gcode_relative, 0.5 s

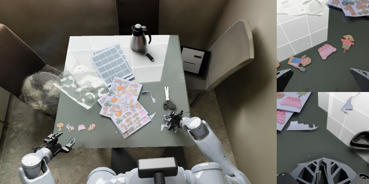R 365 -131 11, 48 53 -70, 75 -66 1, 3. L 259 466 89, 64 -31 -70, -45 -89 -1, 78. Camera 48 52 1146, 41 -1 -91, -5 -100 -1

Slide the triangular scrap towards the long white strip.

T1 G91 G1 X20.7 Y22.9 Z1.0 A0.0 B0.0 C0.0 S2.5
T2 G91 G1 X0.0 Y0.0 Z0.0 A0.0 B0.0 C0.0 S78.8
